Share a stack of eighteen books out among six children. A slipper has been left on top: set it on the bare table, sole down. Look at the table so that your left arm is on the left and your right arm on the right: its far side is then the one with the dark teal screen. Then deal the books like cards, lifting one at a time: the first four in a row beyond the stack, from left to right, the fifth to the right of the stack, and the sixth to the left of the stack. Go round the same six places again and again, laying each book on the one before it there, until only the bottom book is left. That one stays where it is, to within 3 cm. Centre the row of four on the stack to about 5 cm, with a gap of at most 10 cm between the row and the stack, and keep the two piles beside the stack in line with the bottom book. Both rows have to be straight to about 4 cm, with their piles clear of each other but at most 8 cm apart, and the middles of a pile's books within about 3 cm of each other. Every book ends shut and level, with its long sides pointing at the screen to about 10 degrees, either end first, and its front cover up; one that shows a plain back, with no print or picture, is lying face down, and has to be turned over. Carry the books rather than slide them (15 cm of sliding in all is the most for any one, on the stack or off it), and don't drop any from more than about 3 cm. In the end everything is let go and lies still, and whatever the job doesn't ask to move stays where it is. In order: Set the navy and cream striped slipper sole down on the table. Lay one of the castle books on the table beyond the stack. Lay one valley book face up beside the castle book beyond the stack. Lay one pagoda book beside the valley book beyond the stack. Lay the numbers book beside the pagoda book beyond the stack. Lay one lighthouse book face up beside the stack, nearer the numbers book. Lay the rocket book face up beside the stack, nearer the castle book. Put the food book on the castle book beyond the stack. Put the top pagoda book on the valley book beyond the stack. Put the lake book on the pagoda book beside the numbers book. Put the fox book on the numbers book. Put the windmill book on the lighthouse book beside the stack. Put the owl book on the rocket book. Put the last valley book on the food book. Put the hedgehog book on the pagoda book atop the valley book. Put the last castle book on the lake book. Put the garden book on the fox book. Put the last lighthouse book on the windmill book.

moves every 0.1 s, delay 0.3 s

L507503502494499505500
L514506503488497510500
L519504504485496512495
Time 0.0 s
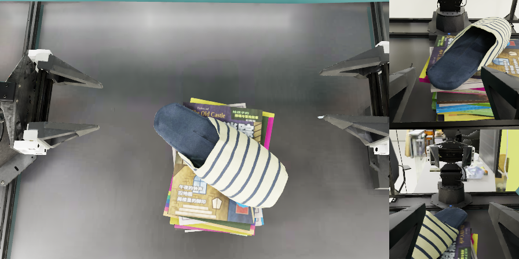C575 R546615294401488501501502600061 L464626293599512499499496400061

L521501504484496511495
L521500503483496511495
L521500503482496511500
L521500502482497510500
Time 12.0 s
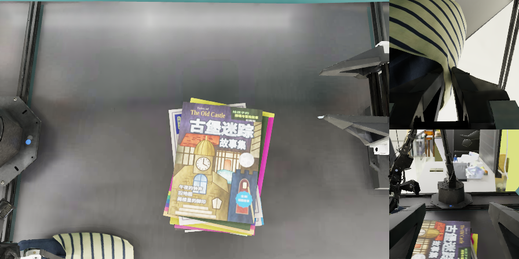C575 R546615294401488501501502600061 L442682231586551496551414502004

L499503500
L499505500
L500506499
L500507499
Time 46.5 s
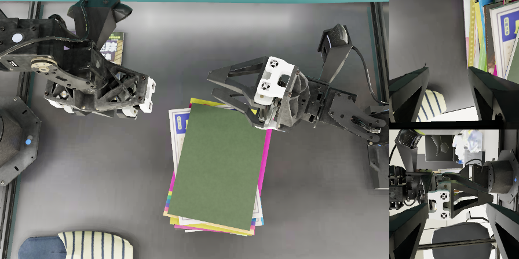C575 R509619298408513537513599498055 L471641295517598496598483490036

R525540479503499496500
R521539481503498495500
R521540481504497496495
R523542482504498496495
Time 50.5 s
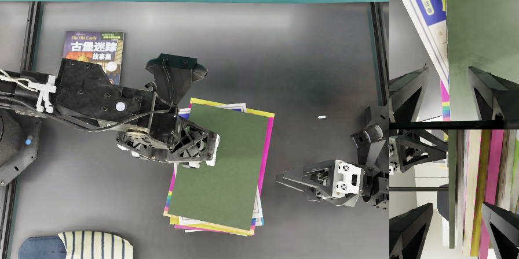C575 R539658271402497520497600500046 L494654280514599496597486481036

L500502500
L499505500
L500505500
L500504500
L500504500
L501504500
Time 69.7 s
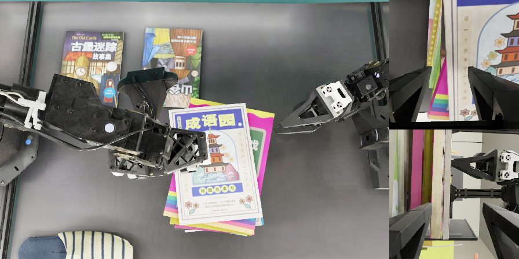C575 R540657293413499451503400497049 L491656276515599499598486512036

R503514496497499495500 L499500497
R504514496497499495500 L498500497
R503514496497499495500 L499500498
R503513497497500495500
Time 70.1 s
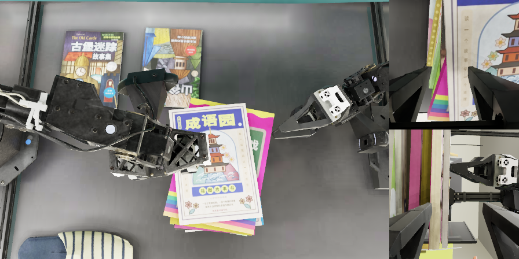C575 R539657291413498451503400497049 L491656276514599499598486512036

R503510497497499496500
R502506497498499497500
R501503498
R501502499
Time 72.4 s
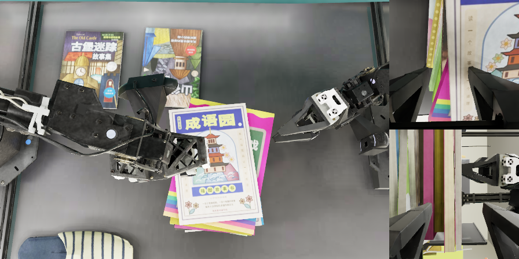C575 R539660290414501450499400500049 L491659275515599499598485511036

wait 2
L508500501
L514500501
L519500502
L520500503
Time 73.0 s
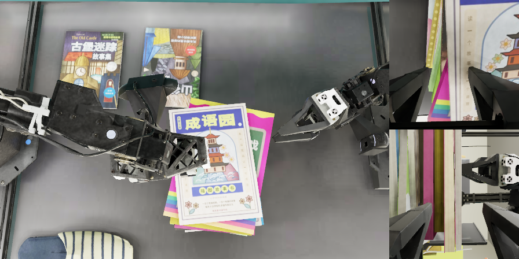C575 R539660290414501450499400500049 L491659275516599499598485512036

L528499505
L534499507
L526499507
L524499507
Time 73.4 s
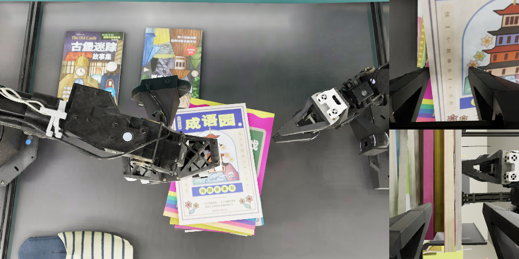C575 R539660290414501450499400500049 L496659274515599499598485511036

L524498507
L524498507
L517499507
L515498506
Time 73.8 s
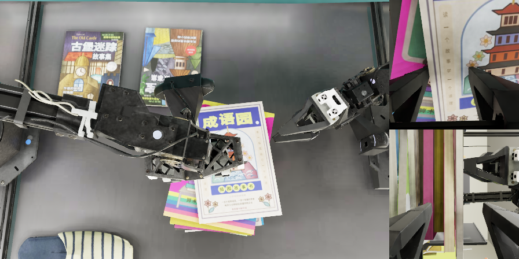C575 R539660290414501450499400500049 L505659275514599499598486511037

L514497506
L513498506
L512498507
L512497507
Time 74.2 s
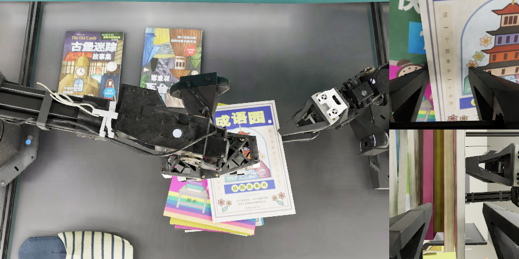C575 R539660290414501450499400500049 L510659276514599499598486511037

L512497506
L512497506
L509497505
L505498505
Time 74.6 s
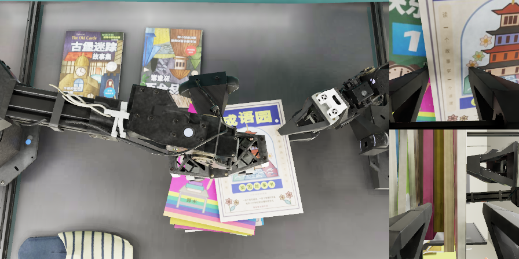C575 R539660290414501450499400500049 L513659276514599499598486511037

L504498506
L504497505
L503498506
L503498505
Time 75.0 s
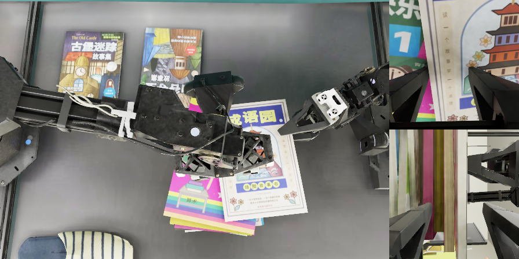C575 R539660290413501450499400500049 L515659276514599499598486511037

L503497505
L502497504
L502499502
hold
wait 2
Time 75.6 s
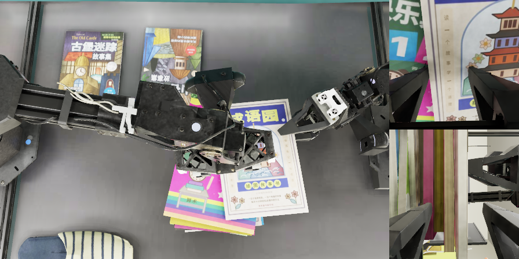C575 R539660290413501450499400500049 L516659277515599499598485512037

hold
R500500500500500500460
R500499500500500500460
R500498500500500500466
R500497501500501500485
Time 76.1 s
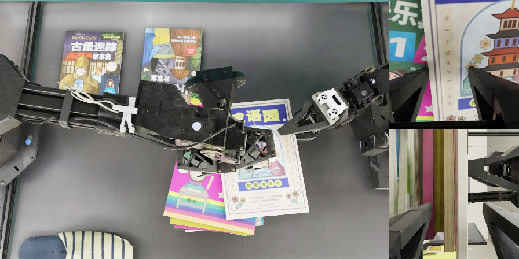C575 R539660290413501450499400500041 L516658278515599499598485512037

R500498500500500499492 L493487499
R500496500500500499492 L486474497
R500495500500500500492 L485468497
R500487501 L480465496
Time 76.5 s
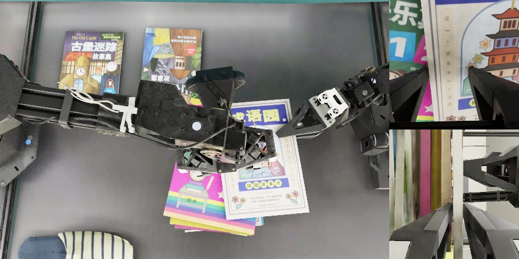C575 R539659290413501450499400500009 L516658278515599499598485512037

R500481501 L473466495
R496478513500502500492 L471475495
R491479526500504500492 L472485495
R488483539500506500492 L476493496
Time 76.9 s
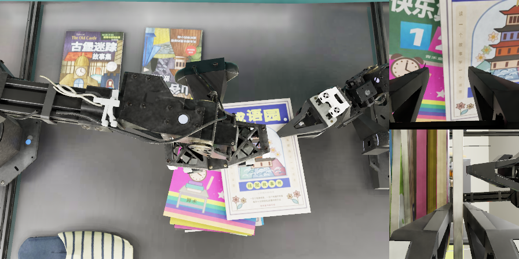C575 R540657290413502450498400501009 L511650278515599500598486512037

R488486545500508499492 L479495497
R489488545500508499492 L481496497
R491488545499507499492 L481497498
R492489546499507499492 L480497497
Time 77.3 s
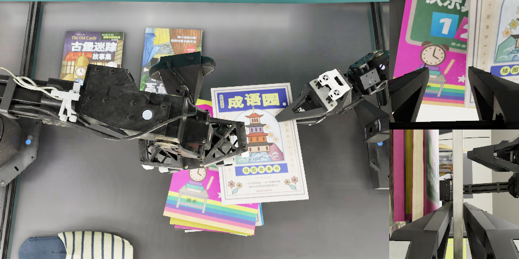C575 R538652297412503453495400502009 L503645277515599499598485511037

R493489546499507498492 L481498497
R495490547499508497492 L481499497
R497491547499507497492 L481499498
R498491547499507496492 L480499497
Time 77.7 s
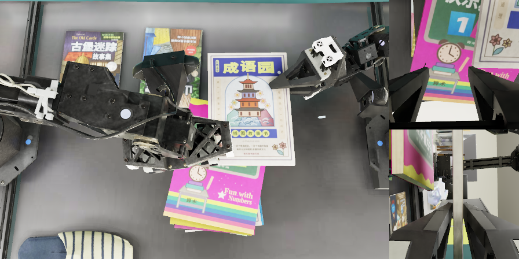C575 R535649311408505460493400505009 L498644277515599499598485511037

R500495548499507495492 L480500498
R501499548499506493492 L480500498
R502501547499506493492 L481501498
R501509544501504491492 L481502498
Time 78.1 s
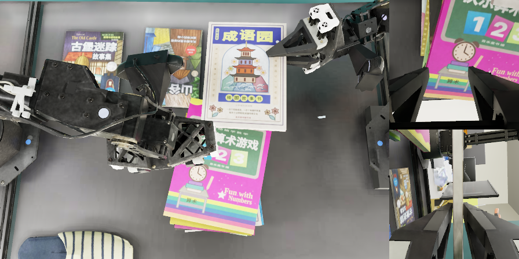C575 R535647326406510467487401508009 L493643277516599499598485511037

R502518539501502489492 L480503499
R502522535502500488492 L480504499
R502527528502498488492 L480504499
R503533522502496488492 L480504499
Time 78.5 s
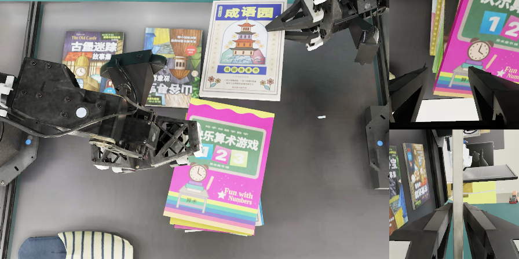C575 R536651340407520471476404511009 L487643277516599499598484511037

R503534518503495489492 L480505499
R503534514503495490492 L480505499
R503531512503496492492 L481506499
R502525509503496494492 L483506499
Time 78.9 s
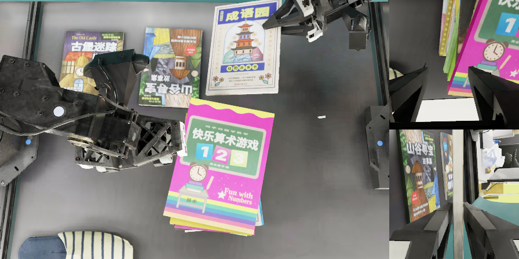C575 R537663346413535466460409508009 L482643277516599499598484511037

R501518508503497496492 L486506499
R500514508503498498492 L487506499
R499511507 L487507499
R499509506 L488506499
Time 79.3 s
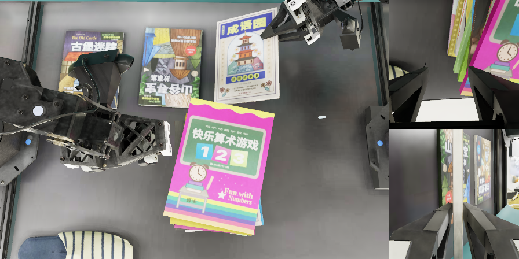C575 R538675348419545461450414504009 L477644277516599499598484511037

R499506506502500500492 L490507499
R498505507 L490506499
R499505507 L491507499
R498504506502500501492 L491506499
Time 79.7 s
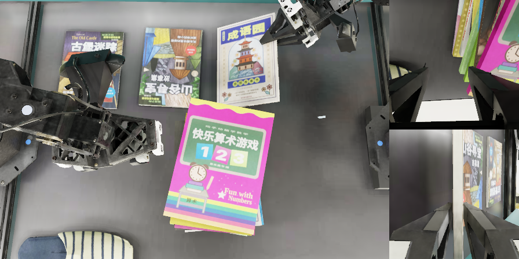C575 R539680348421547460448415503009 L474644278517599499598484511037

R498503507502500501492 L491506499
R498501506 L493506498
R498498506 L495506498
R498496506 L495506499
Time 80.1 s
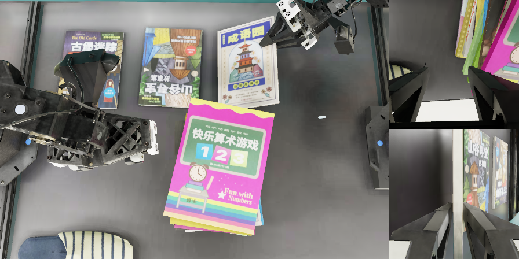C575 R539684348422548459447415502009 L472644278517599499598484511037

R498495506 L496506499
R498496506 L496505499
R498496505 L497504499
R499497504 L498503499
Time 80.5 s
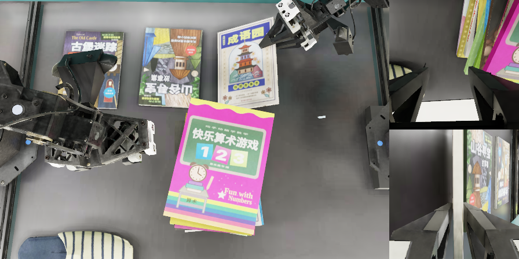C575 R539685348422548459447415502009 L471645278517599499598484511037

R499497503 L499502499
hold
hold
hold
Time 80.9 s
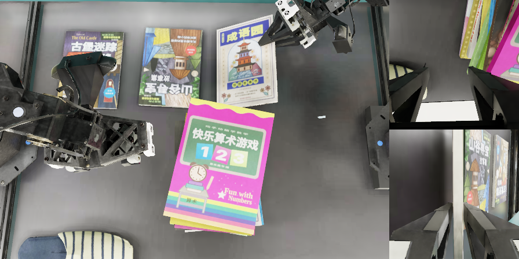C575 R539684349422548460447415501009 L470646278515599499598485512037

hold
R504507502500500505492 L506498497501508500500
R507514504500499510492 L512497493503515501500
R507516503502499507514 L518496491504519501500
R505513499504500502507 L521494489504521501500
R502509496506499500519 L521494490504521501500
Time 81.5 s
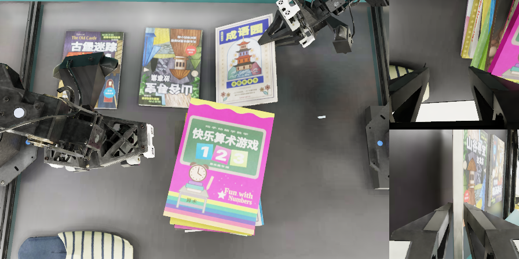C575 R539684350420545460451413499009 L471646277515599499599485506037

R502511494506498499513 L521495490504521502500
R502510493506498498522 L521495489504521501500
R501510493507498498515 L520496490504520501500
R502510492507498498523 L520496489504520501500
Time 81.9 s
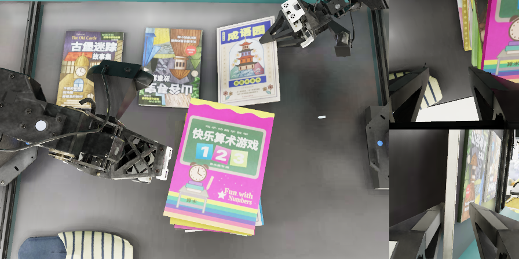C575 R540688352418543463456410493025 L477645274513599500597488480037

R503508491507497498516 L520497489504521502500
R514504492505498498509 L520497489504521501500
R526501493503498499500 L519497488504521501500
R536499495 L519497489503521501500
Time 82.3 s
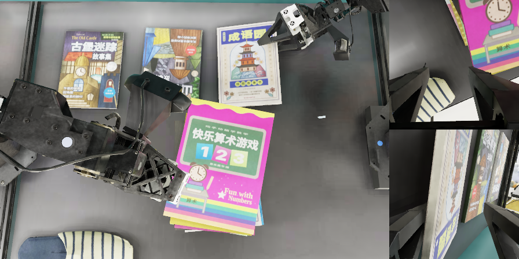C575 R541691351419547466456412484054 L483644270510599502589492455037

R541498497 L518499488503521501500
R528485495499498500500 L518498488503520501500
R514472492498496500500 L517499488503521501500
R496470482496491503500 L517499488503521501500
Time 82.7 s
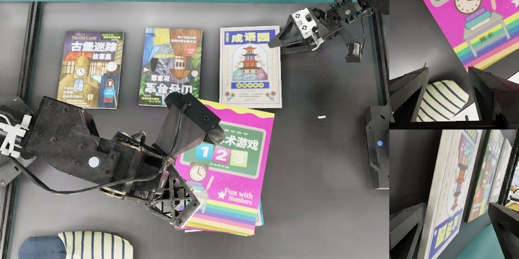C575 R549691350419549466456413480059 L489645266508600504574497433037

R485474477495488505500 L517499488503521501500
R475480472494485506500 L515498488503519501500
R471483470494485507500 L514499489503517501500
R474487474494487506500 L512498491502514500500
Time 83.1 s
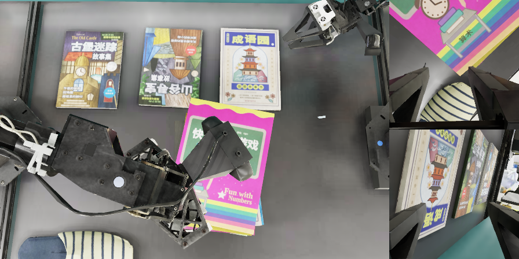C575 R552682349419545462460410480059 L494646262506600506554502416037

R475490473493487505494 L511497492501513500500
R475490472492487505494 L511498492501514500500
R475491472493488505500 L511498492501514500500
R475490471493487505500 L511498491502514500500
